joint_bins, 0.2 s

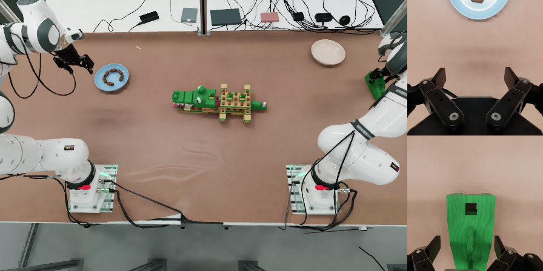R joints -40 42 0 -91 -2 132 -40, 536 -970 41, -1 0 -100, 1 -100 0, 82. L joints 6 -19 -2 -141 0 121 4, 431 553 266, 0 1 -100, -2 -100 -1, 88. Camera -268 -27 1087, 42 2 -91, 0 -100 -2

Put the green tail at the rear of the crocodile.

128 128 128 128 128 129 128 120 128 128 128 128 128 128 128 255
